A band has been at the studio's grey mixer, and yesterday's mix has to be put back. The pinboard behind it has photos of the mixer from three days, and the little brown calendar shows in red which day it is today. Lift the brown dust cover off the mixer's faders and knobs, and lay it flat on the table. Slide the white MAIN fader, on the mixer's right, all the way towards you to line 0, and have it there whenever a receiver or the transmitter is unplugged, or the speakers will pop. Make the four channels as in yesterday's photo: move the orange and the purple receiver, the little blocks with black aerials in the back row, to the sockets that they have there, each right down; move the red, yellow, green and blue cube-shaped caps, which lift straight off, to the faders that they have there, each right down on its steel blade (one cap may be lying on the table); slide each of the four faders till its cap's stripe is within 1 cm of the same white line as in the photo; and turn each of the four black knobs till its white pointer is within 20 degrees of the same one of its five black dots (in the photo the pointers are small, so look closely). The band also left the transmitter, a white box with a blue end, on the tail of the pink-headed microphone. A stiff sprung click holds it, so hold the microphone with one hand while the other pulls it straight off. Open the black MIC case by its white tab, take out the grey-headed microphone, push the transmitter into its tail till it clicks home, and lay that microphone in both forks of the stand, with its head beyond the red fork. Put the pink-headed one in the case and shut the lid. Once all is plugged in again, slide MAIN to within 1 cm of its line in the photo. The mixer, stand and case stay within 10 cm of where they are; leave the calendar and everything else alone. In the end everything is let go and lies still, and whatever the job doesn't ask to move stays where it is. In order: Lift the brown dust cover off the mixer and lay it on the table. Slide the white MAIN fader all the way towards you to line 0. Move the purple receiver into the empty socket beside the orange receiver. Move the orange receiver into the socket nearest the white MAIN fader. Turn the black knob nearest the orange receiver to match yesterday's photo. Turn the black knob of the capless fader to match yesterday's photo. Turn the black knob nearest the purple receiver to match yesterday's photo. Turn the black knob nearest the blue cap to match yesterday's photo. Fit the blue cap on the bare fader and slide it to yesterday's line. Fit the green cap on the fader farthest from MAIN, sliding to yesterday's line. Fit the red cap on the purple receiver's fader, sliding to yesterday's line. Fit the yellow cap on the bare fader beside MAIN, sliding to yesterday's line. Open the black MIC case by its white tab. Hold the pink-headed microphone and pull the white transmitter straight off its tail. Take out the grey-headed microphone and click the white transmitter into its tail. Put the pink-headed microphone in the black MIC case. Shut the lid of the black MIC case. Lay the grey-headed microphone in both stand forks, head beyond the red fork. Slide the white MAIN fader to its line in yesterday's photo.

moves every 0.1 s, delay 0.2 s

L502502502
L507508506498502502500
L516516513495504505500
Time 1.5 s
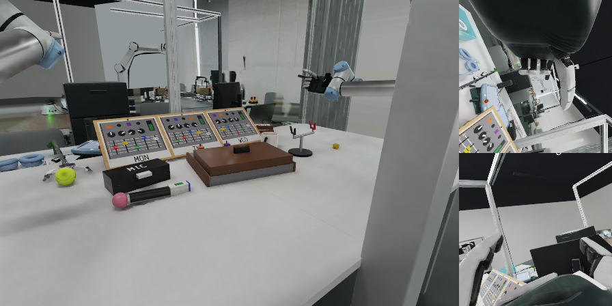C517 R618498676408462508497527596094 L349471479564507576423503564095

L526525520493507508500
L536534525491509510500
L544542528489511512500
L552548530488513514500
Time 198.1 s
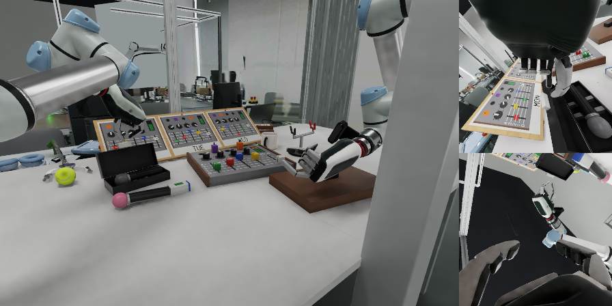C517 R546559434408480534461539417047 L404556474472594522561500579019

R485506498482505482500
R488505497481505481500
R491505497481506481500
R495503497481506481500
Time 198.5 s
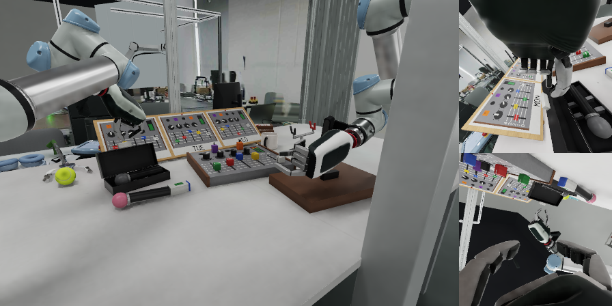C517 R540561433409509540464528411047 L404556474472594522561500579019

R498501497482506482500
R501500497485505484500
R502499497487505486500
R503498498490504489500
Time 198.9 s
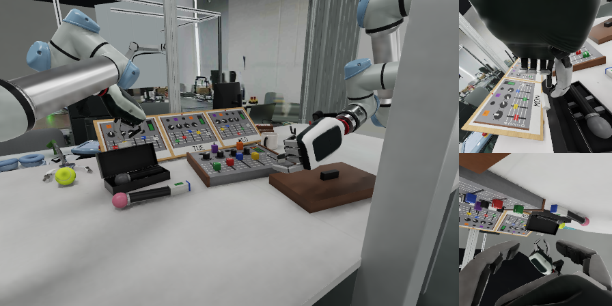C517 R539562432419542541462516409047 L404556474472594522561500579019

R502498499494503493500
R501499499498501497500
hold
hold
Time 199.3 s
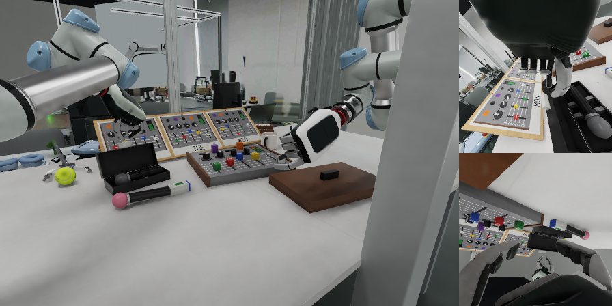C517 R540562431424551541460513409047 L404556474472594522561500579019

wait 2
R501501499499500499500
R502504499496501497500
R503507498493503493500
R505510497489505488500
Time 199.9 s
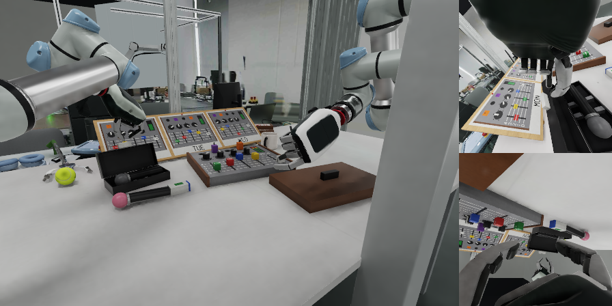C517 R541563431426554540460511409047 L404556474472594522561500579019

R508512494487506484500
R510513493485507482500
R512511491484508481500
R514509491483509479500
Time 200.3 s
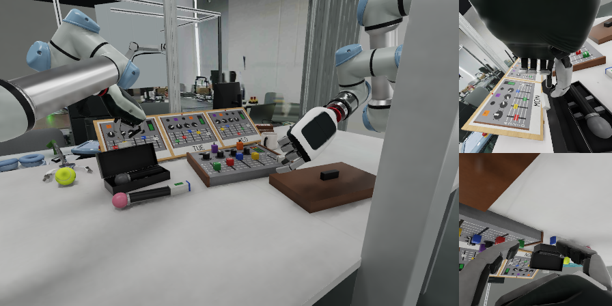C517 R544567429442574534454505411047 L404556474472594522561500579019

R516505489483510479500
R516502489483510479500
R515499488484510480500
R513497490486509482500
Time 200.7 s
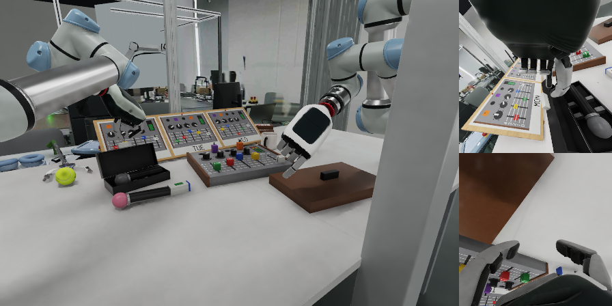C517 R549568425465591523445500416047 L404556474472594522561500579019

R511495490489508485500
R509495493492506489500
R505496495495504493500
R502499499498502497500
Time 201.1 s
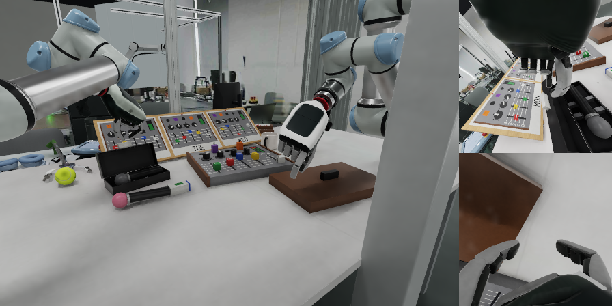C517 R554566421487599510436500423047 L404556474472594522561500579019

hold
hold
hold
hold
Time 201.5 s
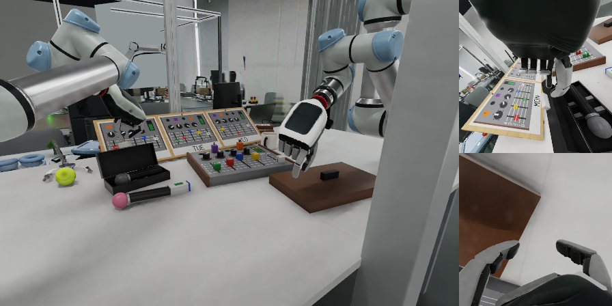C517 R554566421489599509435500424047 L404556474472594522561500579019

L500500500500500500536
L500500500500500500536
L500500500500500500517
L500500500500500500505
hold
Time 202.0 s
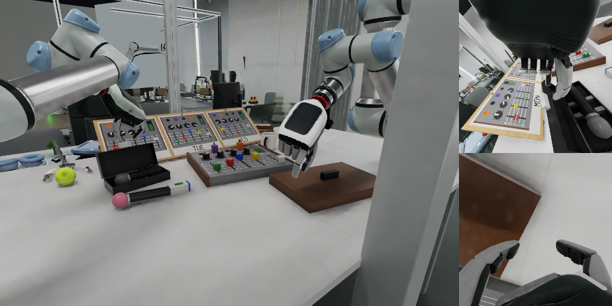C517 R554566421489599509435500424048 L404556474472594522561500579046

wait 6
L501502500500499500500
L506505499499496498500
L513511496497493496500
L521517493496489493500
